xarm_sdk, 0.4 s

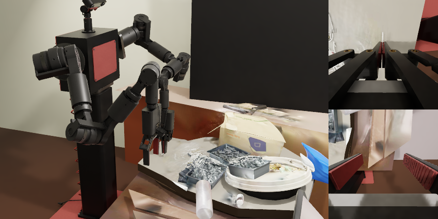R 433 -435 217, -2 1 -100, -1 -100 -1, 86. L 325 10 35, 0 0 -100, -99 10 0, 1. Camera 937 -1676 912, -32 88 -34, 94 34 0
right.set_servo_cartesian([433.4, -435.4, 217.5, -179.5, 1.3, -0.8])
right.set_gripper_position(850)
left.set_servo_cartesian([325.4, 9.8, 35.5, -180.0, 0.3, -95.8])
left.set_gripper_position(15)

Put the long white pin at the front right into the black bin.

right.set_servo_cartesian([433.2, -435.5, 217.3, -179.5, 1.3, -0.8])
left.set_servo_cartesian([327.7, 7.2, 65.1, -179.7, 0.0, -95.9])
left.set_gripper_position(0)
